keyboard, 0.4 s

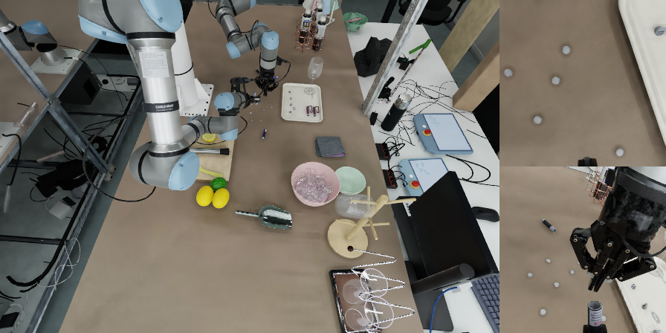R 27 884 1018, 43 56 70, 90 -32 -30, 12. L 89 937 1126, 0 100 1, 91 0 -42, 7. Camera 1011, 0 82 57, 100 0 0

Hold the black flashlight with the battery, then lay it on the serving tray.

R> a16 r24 w6 i11 e1 j6 x11 L> x7
